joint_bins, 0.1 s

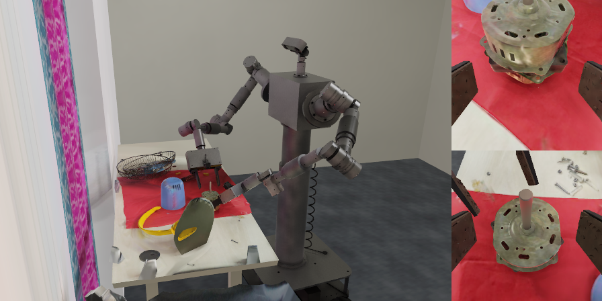R joints 141 -106 -100 -67 51 79 -50, 441 99 115, 1 67 -75, 100 -1 0, 78. L joints 47 45 -6 -111 22 16 -87, 409 171 65, 39 -66 -64, -87 -50 -1, 78. Camera 940 1674 876, -32 -88 -34, -94 34 0

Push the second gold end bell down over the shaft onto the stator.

done
